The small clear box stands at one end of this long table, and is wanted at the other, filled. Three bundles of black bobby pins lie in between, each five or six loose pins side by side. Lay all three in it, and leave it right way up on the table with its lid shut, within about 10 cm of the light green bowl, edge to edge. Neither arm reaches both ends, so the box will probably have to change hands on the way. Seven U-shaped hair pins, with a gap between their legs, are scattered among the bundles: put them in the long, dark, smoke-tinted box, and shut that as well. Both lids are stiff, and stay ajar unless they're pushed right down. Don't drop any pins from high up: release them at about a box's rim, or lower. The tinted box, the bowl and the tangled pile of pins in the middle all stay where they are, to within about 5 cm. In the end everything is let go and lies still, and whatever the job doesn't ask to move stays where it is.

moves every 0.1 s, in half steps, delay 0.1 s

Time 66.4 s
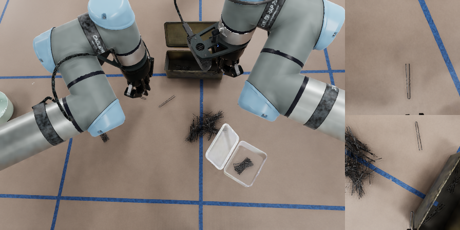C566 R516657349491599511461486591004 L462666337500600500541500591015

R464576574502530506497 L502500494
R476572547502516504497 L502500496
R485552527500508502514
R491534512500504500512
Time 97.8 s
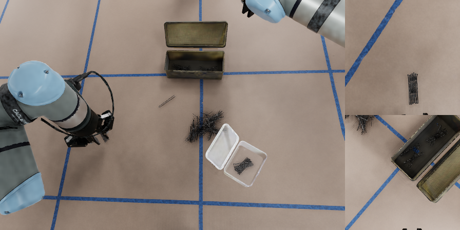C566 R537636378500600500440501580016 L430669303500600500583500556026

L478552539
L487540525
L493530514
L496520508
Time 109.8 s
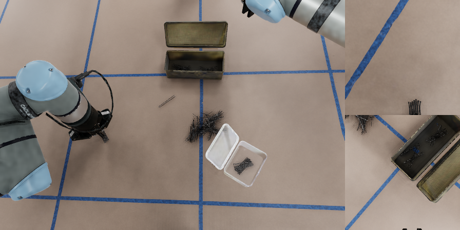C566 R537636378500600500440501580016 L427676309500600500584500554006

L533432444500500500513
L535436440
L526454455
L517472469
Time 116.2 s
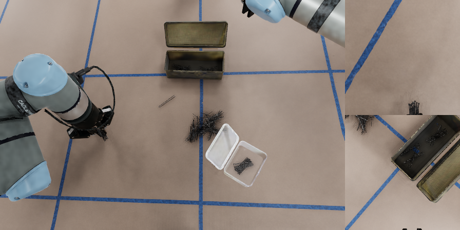C566 R537636378500600500440501580016 L431669308499600500586501552012

L619324472502516498490
L629326468502516498490
L646344463502516500490
L662362458500518500490
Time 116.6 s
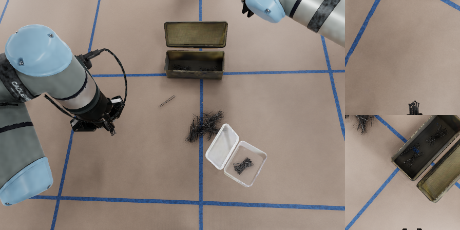C566 R537636378500600500440501580016 L445649305500600500589500547011

L680394453500518500490
L694420449500518500490
L704450446500518500490
L708474446500516500490
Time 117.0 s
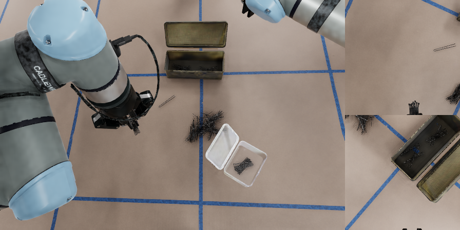C566 R537636378500600500440501580016 L465635300500600500592500540011

L710500446500516500490
L710520446500518500490
L704548446500518500490
L698572448500518500490
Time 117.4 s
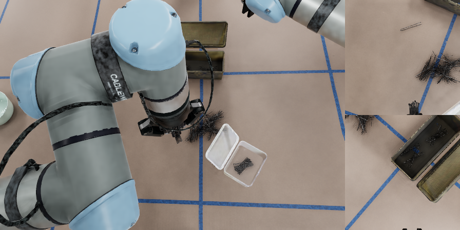C566 R537636378500600500440501580016 L490634293500600500594500533011

L686600451500518500490
L674622456500516500490
L658638458500516500490
L646648461500516500490
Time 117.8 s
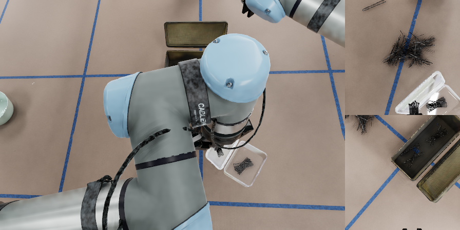C566 R537636378500600500440501580016 L513645288500600500596500527011

L613646471500512500490
L581642478500508500490
L549618486
L528598493
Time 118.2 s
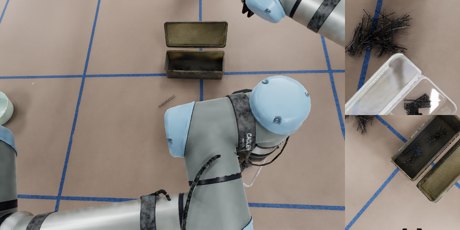C566 R537636378500600500440501580016 L527663284499600500598501522011

L514566495500502498515
L508540498500502498515
L504522500500500498515
L502510500500500500515
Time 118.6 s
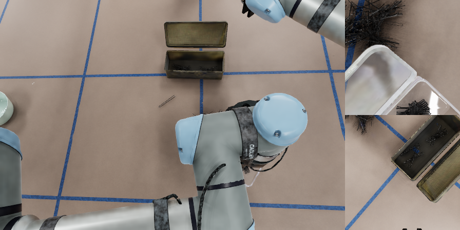C566 R537636378500600500440501580016 L530672283500600500598500521014

L500506500500500500508
hold
hold
hold
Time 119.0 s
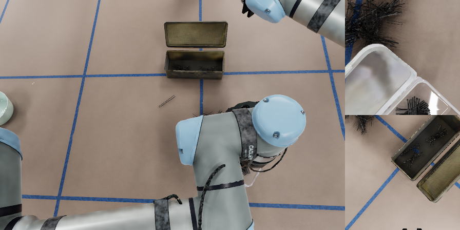C566 R537636378500600500440501580016 L530673283500600500598500521026

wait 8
L500474500
L500448500
L488406501498514492508
L474370503497526484508
L450348506495548470508
L428338507492566460508
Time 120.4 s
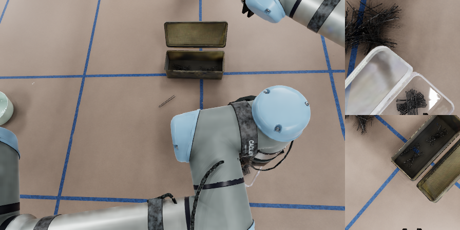C566 R537636378500600500440501580016 L529663283503600499599497516029

L398356507492578452500
L372376508491586446500
L348424509491588444500
L332464508491588444500
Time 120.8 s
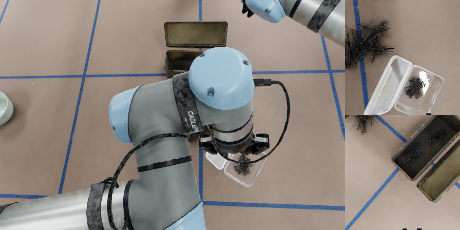C566 R537636378500600500440501580016 L519646284520598492597479487034

L346496507492576452500
L366516506494566458500
L406516505497544472500
L440512505497528482500
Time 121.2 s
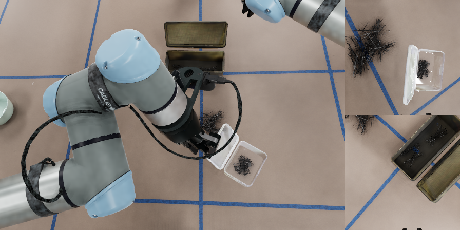C566 R537636378500600500440501580016 L501644284535591479581460458034

L464508504500516490500
L480506503500508496500
L488504503
L494504504
